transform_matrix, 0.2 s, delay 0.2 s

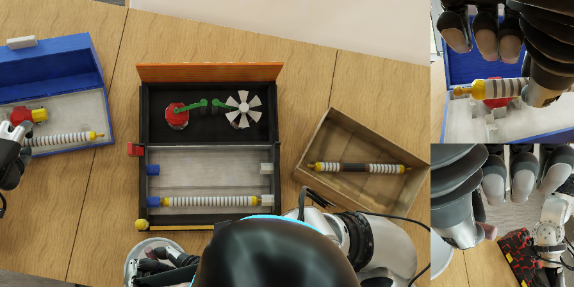R 102 75 204, 47 50 -73, 77 -64 6, 9, tips -9 -94 132, -10 -115 134, 0 -89 87, 13 -92 84, 29 -94 79. L 227 301 86, 29 -16 -94, 96 11 27, 13, tips -6 91 140, -7 115 143, 3 86 87, 16 91 87, 32 92 84. Camera 149 27 879, 16 0 -99, 18 -98 3
right matrix: 0.434 0.769 0.470 0.102 0.589 -0.637 0.498 0.075 0.682 0.061 -0.729 0.204; gripper: 0.009; thumb: -0.009 -0.094 0.132; index: -0.010 -0.115 0.134; middle: 0.000 -0.089 0.087; ring: 0.013 -0.092 0.084; little: 0.029 -0.094 0.079
left matrix: -0.063 0.956 0.288 0.227 0.980 0.114 -0.164 0.301 -0.189 0.272 -0.944 0.086; gripper: 0.013; thumb: -0.006 0.091 0.140; index: -0.007 0.115 0.143; middle: 0.003 0.086 0.087; ring: 0.016 0.091 0.087; little: 0.032 0.092 0.084

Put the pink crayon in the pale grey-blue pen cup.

right matrix: 0.377 0.800 0.467 0.096 0.648 -0.588 0.484 0.075 0.662 0.121 -0.740 0.188; gripper: 0.000; thumb: -0.009 -0.094 0.133; index: -0.010 -0.116 0.134
left matrix: -0.062 0.956 0.287 0.227 0.980 0.112 -0.163 0.301 -0.188 0.272 -0.944 0.086; gripper: 0.000; index: -0.007 0.115 0.142
